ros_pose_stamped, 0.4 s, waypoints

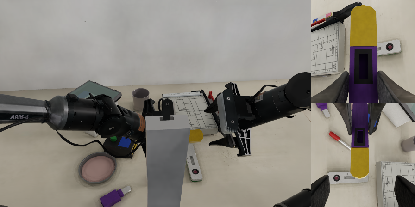R 178 -152 204, 43 53 -73, 87 -3 49, 75. L 207 -48 146, 38 -59 -71, -88 1 -48, 31. Camera -227 20 603, 78 -7 -62, -9 -100 0
right_pose: {position: {x: 0.1775, y: -0.1523, z: 0.2037}, orientation: {x: -0.616, y: -0.697, z: -0.366, w: 0.016}}
right_gripper: {position: 0.0747}
left_pose: {position: {x: 0.2067, y: -0.0477, z: 0.1456}, orientation: {x: 0.595, y: -0.708, z: 0.377, w: 0.048}}
left_gripper: {position: 0.0306}

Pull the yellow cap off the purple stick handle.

right_pose: {position: {x: 0.1778, y: -0.1529, z: 0.2038}, orientation: {x: -0.616, y: -0.698, z: -0.365, w: 0.018}}
right_gripper: {position: 0.0749}
left_pose: {position: {x: 0.2071, y: -0.0503, z: 0.1497}, orientation: {x: 0.593, y: -0.704, z: 0.387, w: 0.053}}
left_gripper: {position: 0.0000}
